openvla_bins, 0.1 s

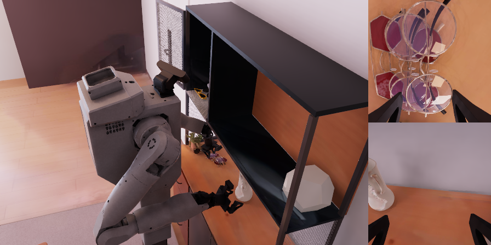R 257 378 1605, 84 7 54, 43 51 -74, 89. L 189 226 2268, 21 86 47, -71 46 -53, 56. Base. Head 17 58. Camera 1521, 0 -83 -56

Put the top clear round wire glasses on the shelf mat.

128 128 128 128 128 128 252 129 129 127 128 128 128 135 128 128 128 128 128
